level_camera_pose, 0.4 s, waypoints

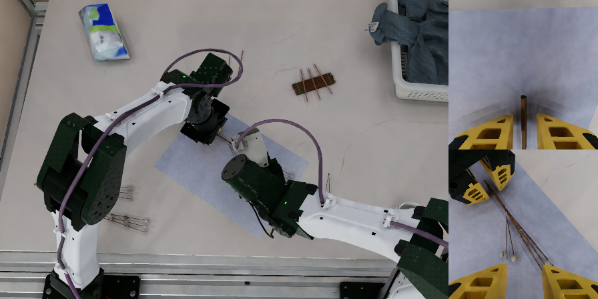R 20 793 274, -21 69 70, 94 -5 33, 24. L -58 838 365, 16 98 10, 57 -17 80, 14. Camera 856, -4 93 35, 100 4 0
R505698319479569570594495533024 L485710341516598510557483580014

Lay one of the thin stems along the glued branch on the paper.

R511691327472572563591499541024 L484703339518598511556481580013
